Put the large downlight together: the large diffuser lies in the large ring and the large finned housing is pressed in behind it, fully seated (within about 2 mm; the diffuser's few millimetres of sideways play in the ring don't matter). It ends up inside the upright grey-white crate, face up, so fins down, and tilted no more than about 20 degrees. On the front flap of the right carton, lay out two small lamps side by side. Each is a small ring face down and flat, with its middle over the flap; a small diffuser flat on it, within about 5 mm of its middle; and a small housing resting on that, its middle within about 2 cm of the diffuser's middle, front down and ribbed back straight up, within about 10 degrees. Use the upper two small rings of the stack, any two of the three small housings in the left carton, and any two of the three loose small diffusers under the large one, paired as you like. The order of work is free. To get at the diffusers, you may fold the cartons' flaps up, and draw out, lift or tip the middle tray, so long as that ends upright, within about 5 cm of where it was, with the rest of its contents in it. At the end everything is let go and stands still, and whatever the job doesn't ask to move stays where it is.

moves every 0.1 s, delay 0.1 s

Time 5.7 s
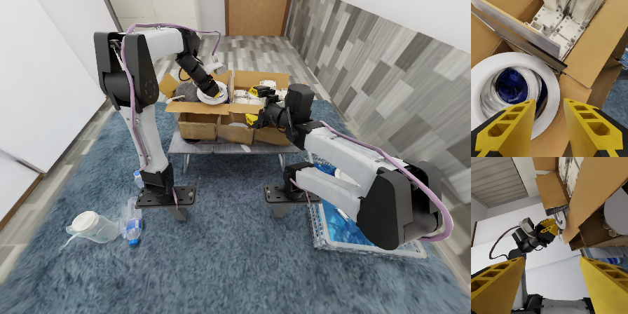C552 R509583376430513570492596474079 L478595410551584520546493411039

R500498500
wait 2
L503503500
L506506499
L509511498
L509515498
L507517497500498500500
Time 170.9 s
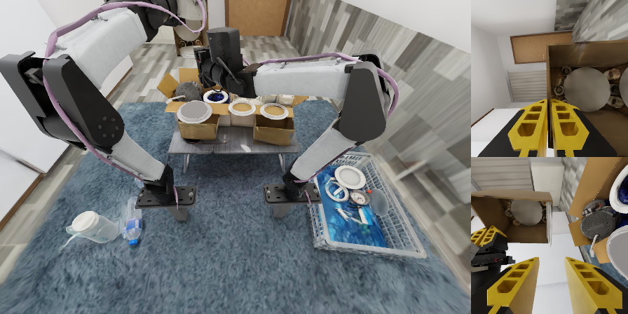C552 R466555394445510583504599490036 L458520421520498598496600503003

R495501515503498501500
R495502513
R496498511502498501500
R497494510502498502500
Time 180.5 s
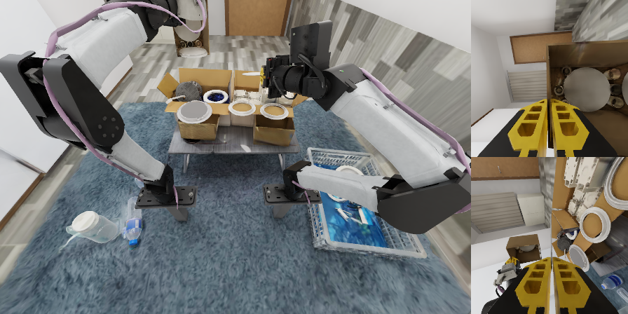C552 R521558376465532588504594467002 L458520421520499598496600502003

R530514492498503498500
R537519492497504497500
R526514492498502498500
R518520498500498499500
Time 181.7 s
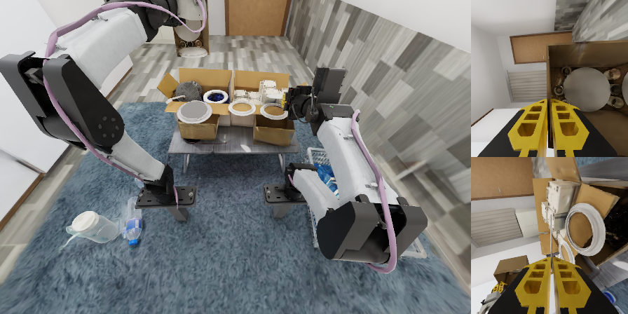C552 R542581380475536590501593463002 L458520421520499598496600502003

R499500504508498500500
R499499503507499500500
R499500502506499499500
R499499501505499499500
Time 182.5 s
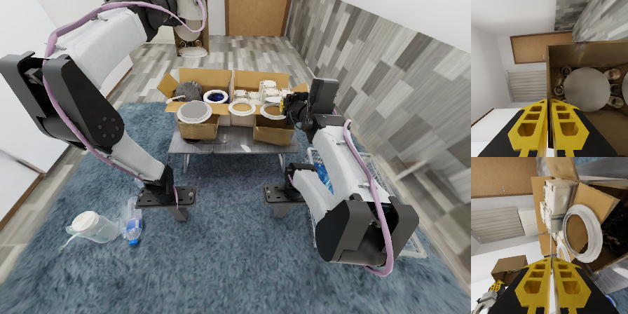C552 R542585381474532591502595467002 L458520420520498598496600503003

R500498501504500500500
R500497501504500500500
R500495501504500500500
R500495501504500500500
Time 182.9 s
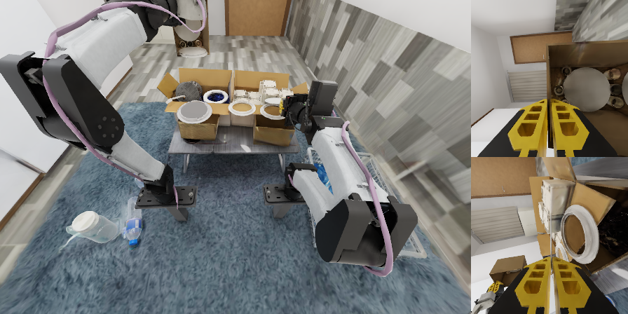C552 R542587381474532591502595468002 L458520420520498598496600503003

R500496500504500500500
R500496500504500500500
R500496500504499500500
R500496501503499500500
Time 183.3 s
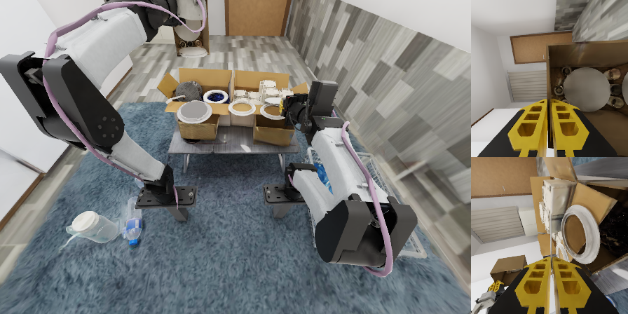C552 R542586381474531591502595468002 L458520420520498598496600503003

R499496501503499500500
R499496501503500500500
R500496501503500500500
R500496501503500500500
R501496501503500500500
R500496501503500500500
R500496501503500500500
R499496501503500500500
R500496501503500500500
R500496501503500500500
R501496501503500500500
R500496501503500500500
R500496501503500500500
R499496501503500500500
R500496501503500500500
R500496501503500500500
R501496501503500500500
R500500501503501499500
R499503502503501499500
R499508504503503499500
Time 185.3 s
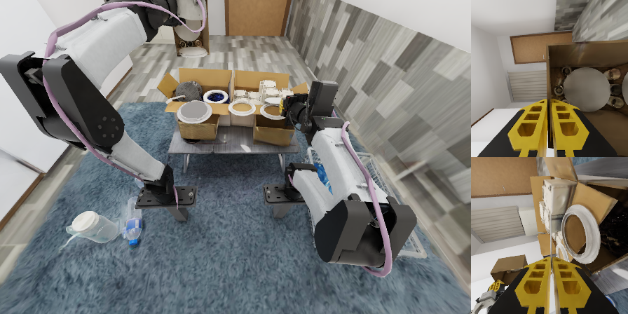C552 R542587381474531591502595468002 L458520420520498598496600503003

R500510504503504499500
R501507505504505499500
R503504505504505500500
R504502505505505500500
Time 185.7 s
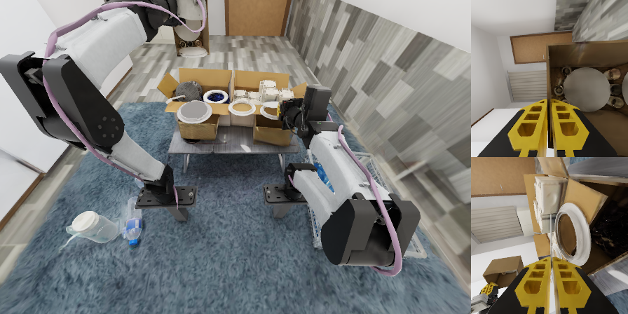C552 R540591382475532591503594467002 L458520420520498598496600503003

R504502504505505500500
R503503503504504500500
R502502503504503501500
R503500503504503501500
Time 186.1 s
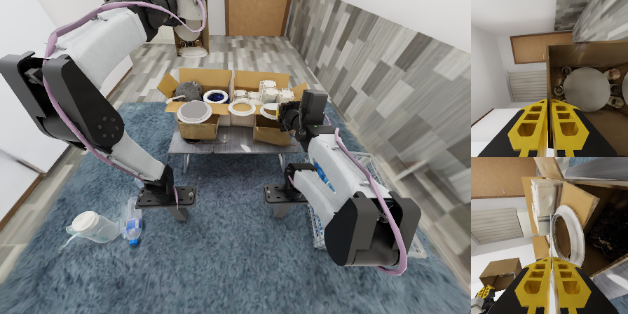C552 R540594382477532592503595468002 L458520420520498598496600503003

R503500502504503501500
R502499501503502501500
R502499501502502501500
R502499501
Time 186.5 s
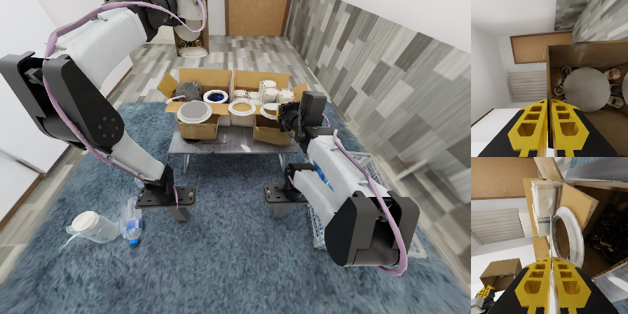C552 R541594383478531593503595469002 L458520420520498598496600503003

R502499501
R502499501
R502499501
R502499501
R501499501
R501498500
hold
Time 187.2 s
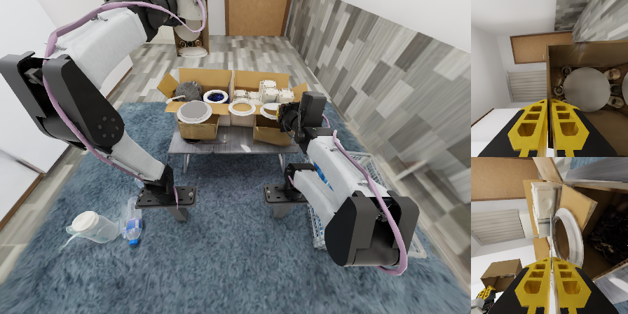C552 R541595383478530593502595470002 L458520420520498598496600503003

hold
hold
hold
hold
hold
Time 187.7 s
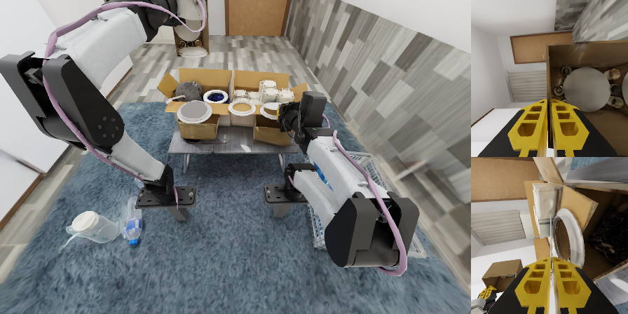C552 R541594383479529593502596471002 L458520420520498598496600503003

hold
hold
R500500500500500500514
R500500500500500500509
R500500500500500500505
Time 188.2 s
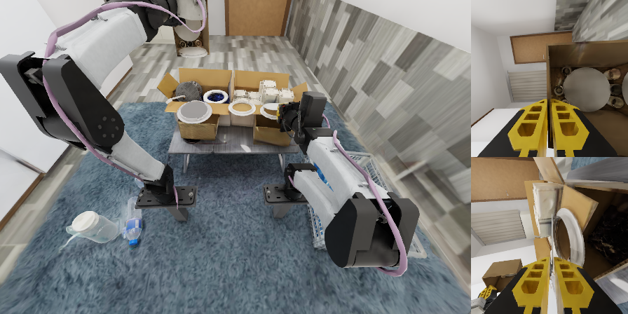C552 R541594383479529593502596471009 L458520420520498598496600503003

hold
hold
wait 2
R500501499496500499500
R500501498491500499500
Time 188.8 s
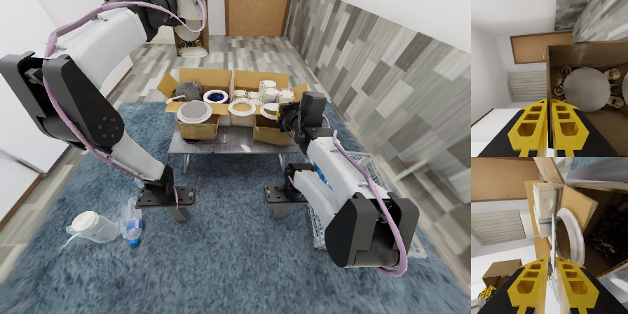C552 R541594383479529593502596471011 L458520420520498598496600503003

R501500496489500498500
R501496494489500498500
R502496491492500498500
R502499488494500498500
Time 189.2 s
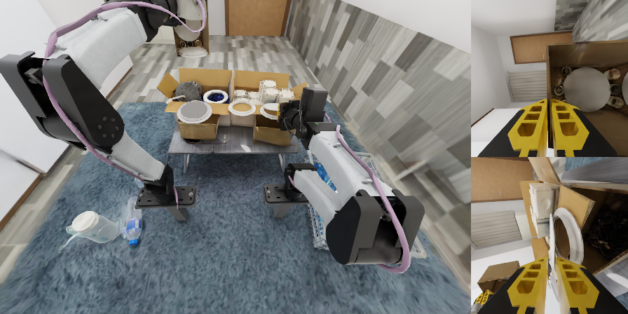C552 R541594382479536591502593464011 L458520420520498598496600503003

R502497485496500498500
R503493483
R504483480
R504476477
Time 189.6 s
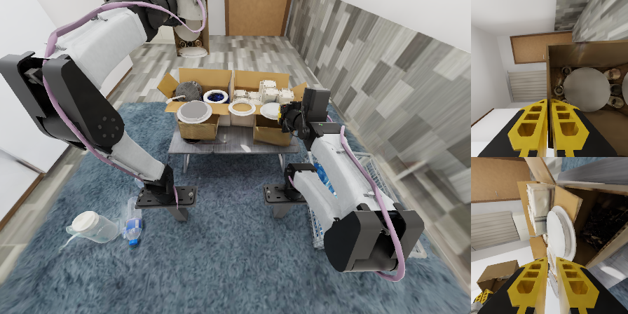C552 R541593378479538590502592461011 L458520420520498598496600503003

R500473480
R496476484498500498500
R488470484498500497500
R483459483500502496500
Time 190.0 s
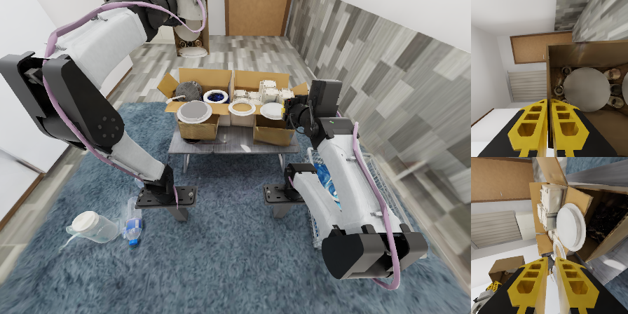C552 R540583373479537591504593463011 L458520420520498598496600503003

R475453490503503497526
R474459500504506498526
R476480512502507499513
R479488519502508500500
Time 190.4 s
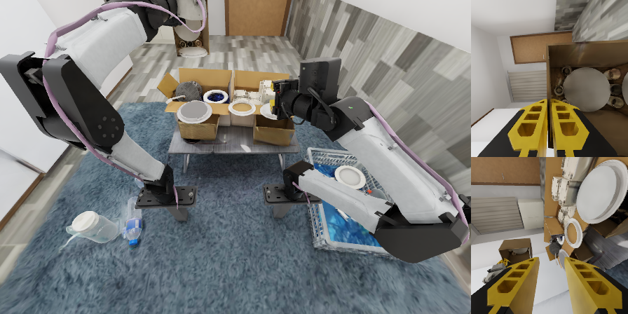C552 R525570369469533589509594468036 L458520420520498598496600503003

R479484522505506502500
R483481516506504504500
R477477515508500505500
R472475516509498506500
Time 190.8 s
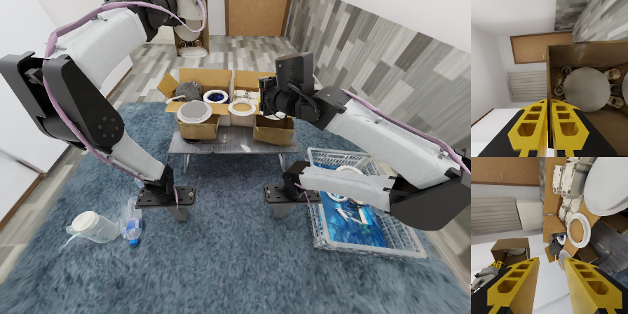C552 R518570374471533590509594468036 L458520420520498598496600503003

R464475518509496505500
R471478515507497504500
R470476514507496504500
R468474515508495504500
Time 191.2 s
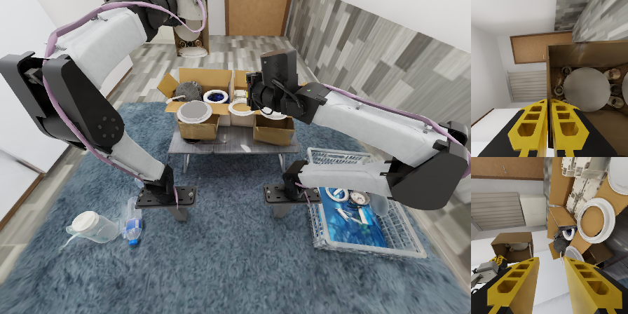C552 R507568379466529590508596472036 L458520420520498598496600503003

R462472516509494505500
R469475513508495504500
R468476512508494504500
R465475513508493504500
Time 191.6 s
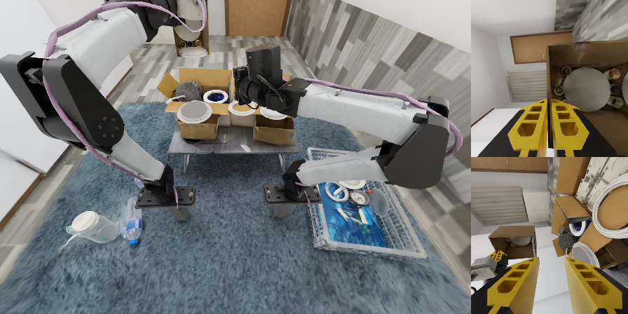C552 R497566383462524589507597477036 L458520420520498598496600503003

R458473515509491504500
R464478512507492503500
R464479511508491503500
R462476511508491504500
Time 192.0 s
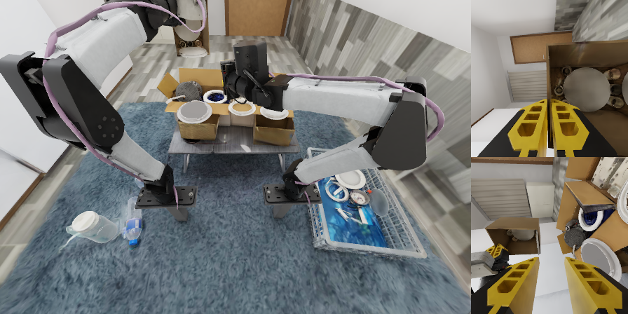C552 R487563388457519588506598482036 L458520420520498598496600503003

R455475514508490504500
R463479510507491503500
R465481512507492503500
R468482513507492503500
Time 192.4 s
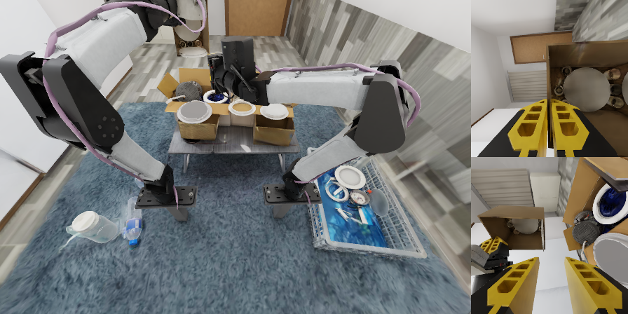C552 R476559392450513586504599487036 L458520420520498598496600503003

R467482514506493502500
R473487515505494501500
R480489515504495501500
R485491515504496501500
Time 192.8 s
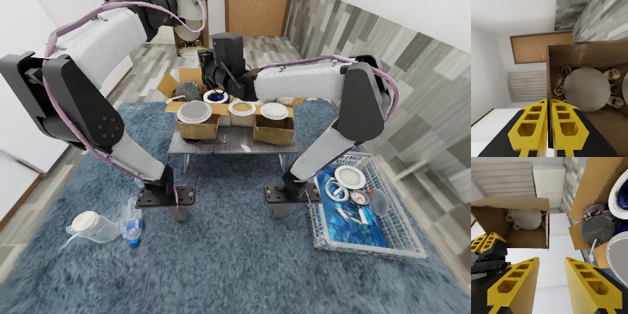C552 R468557396447509584502600491036 L458520420520498598496600503003

R488493514503496500500
R491493515502497500500
R493493514502498500500
R494493510
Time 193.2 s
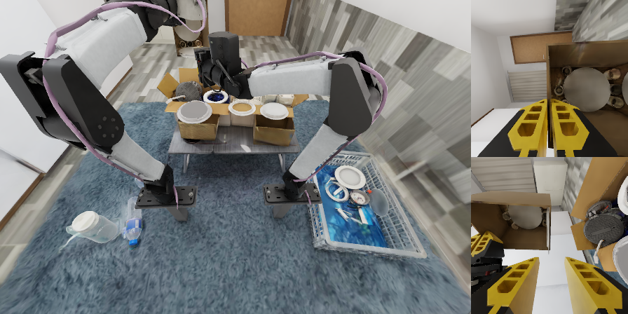C552 R465557399445508583502600492036 L458520420520498598496600503003

R494495510
R494496511
R494496512
R495496511
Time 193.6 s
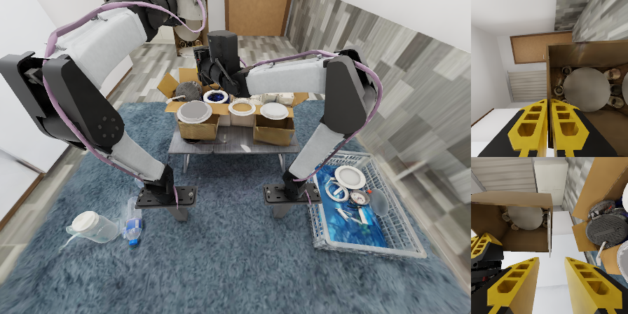C552 R464557401445507583501600492036 L458520420520498598496600503003

R495495508
R496494506
R496494505
R497495505
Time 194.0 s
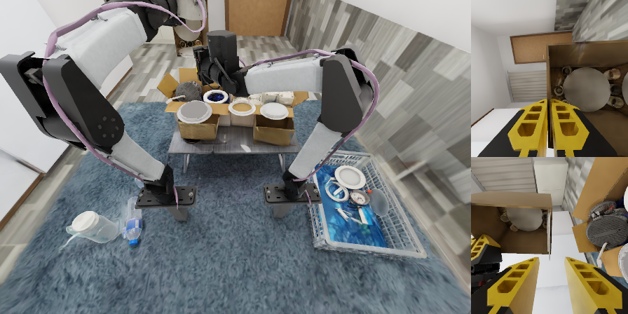C552 R464557402445507583501600492036 L458520420520498598496600503003

R497495505
R497495505
R497496505
R497496505
R497497505
R498498504
R498497504
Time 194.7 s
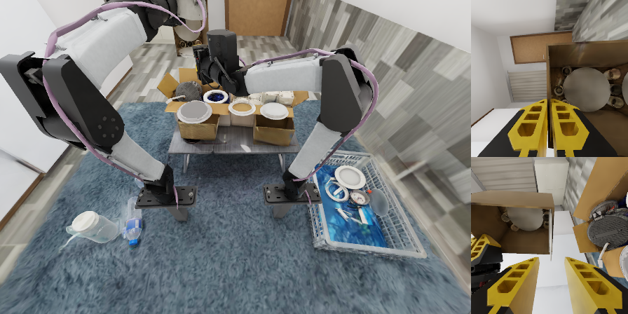C552 R463557403444507583501600493036 L458520420520498598496600503003

R498497504
R498497504
R498498504
R498498503
R498498503
R498498503
R498498504
R498498503
R499499503
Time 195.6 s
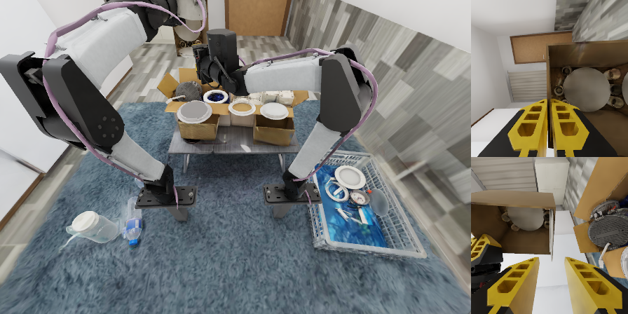C552 R463556403444506583501600493036 L458520420520498598496600503003

R499500502
R499500502
R499499502
R499500502
R499500502
R500500505500499499494
R501501508500499499494
R501501510500499499495
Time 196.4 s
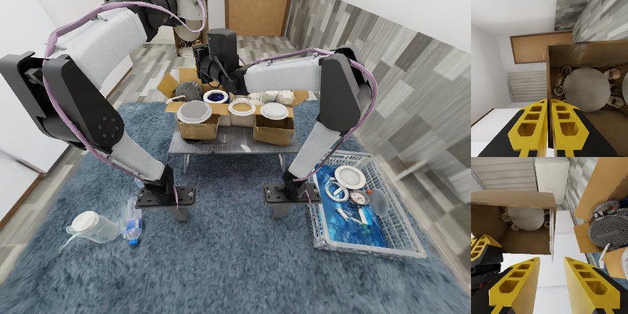C552 R463556403444506582501600493032 L458520420520498598496600503003

R501501510
R499501508
R499500507
R499500505
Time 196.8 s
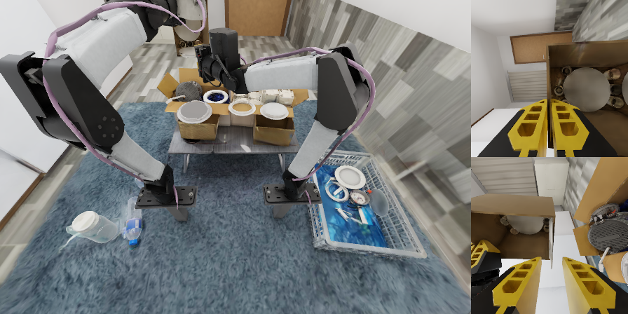C552 R464557406444507582502600493030 L458520420520498598496600503003

R499499503
R498498502
R498498502
R499498502
R499499502
R499499502
R499499502
R499499502
R499499502
R499499502
R499499502
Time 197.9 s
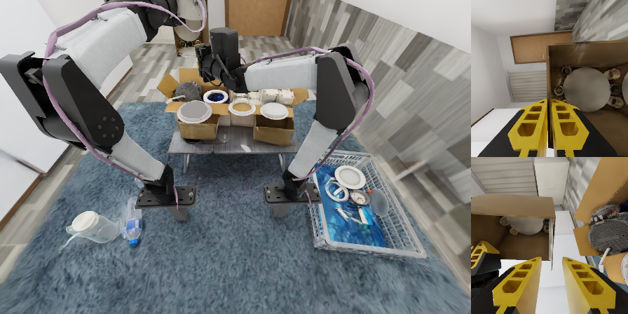C552 R464557407443507582502600493029 L458520420520498598496600503003

hold
hold
hold
hold
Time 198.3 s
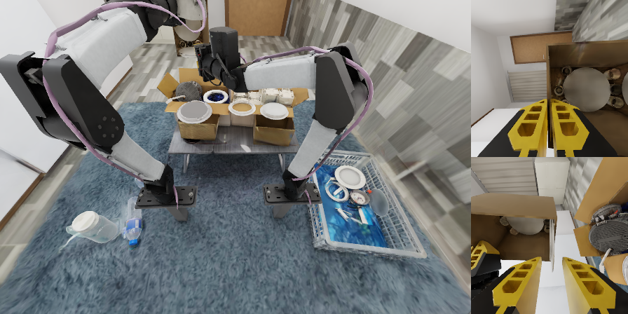C552 R464556407443507582502600493029 L458520420520498598496600503003

R500501500500500500494
R500501500500500500494
R500501500500500500488
R500500500500500500488
R500501500500500500489
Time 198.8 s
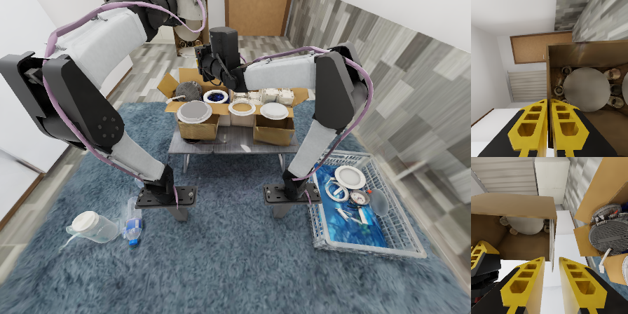C552 R464556407443507582502600493017 L458520420520498598496600503003

R500500500500500500492
R500500500500501500494
hold
hold
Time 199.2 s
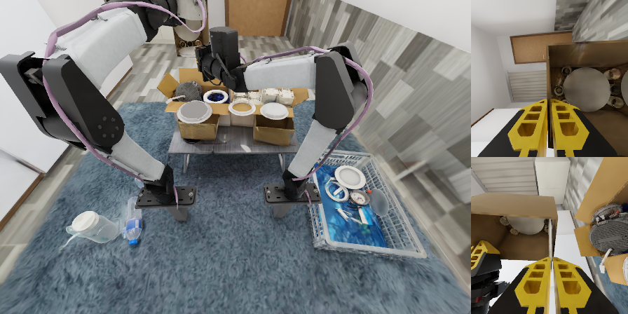C552 R464556407443506582502600494002 L458520420520498598496600503003

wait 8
R501501501
hold
hold
R500500500498499499500
R500498500496498499500
R500495500491496497500
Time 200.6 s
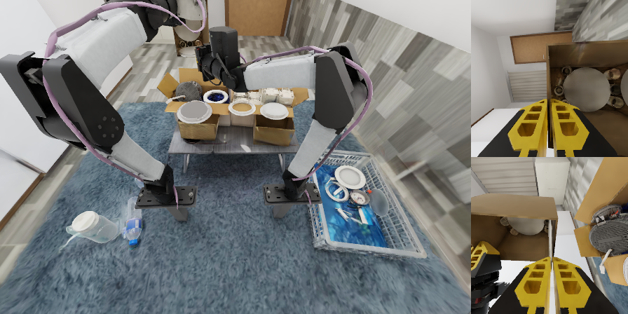C552 R464556407443507582503600493002 L458520420520498598496600503003

R500492500487495496500
R501490500483494496500
R501495498481493495500
R501505492483493495500
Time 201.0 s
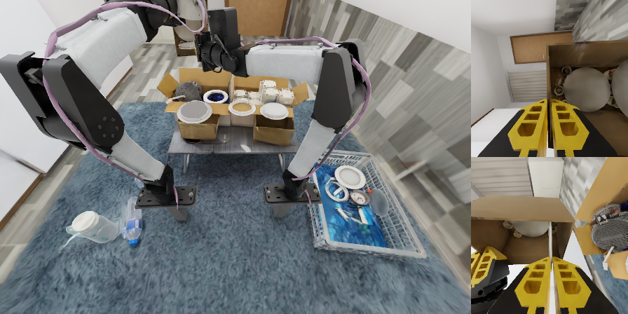C552 R464549409442515580505599485002 L458520420520498598496600503003

R502513486485494495500
R505516477488495496500
R508509471492496499500
R512497464496497501500
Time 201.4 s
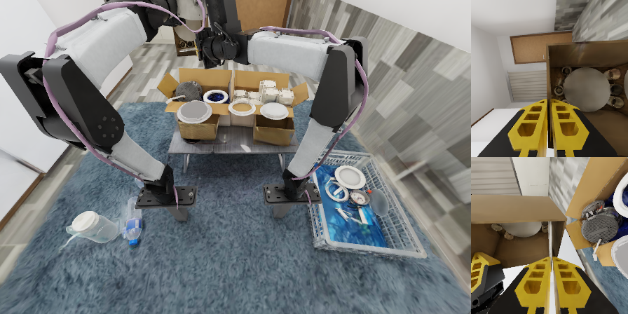C552 R465552407441528576511596473002 L458520420520499598496600502003

R514496459497497501500
R514496456498498501500
R516498458
R524503461
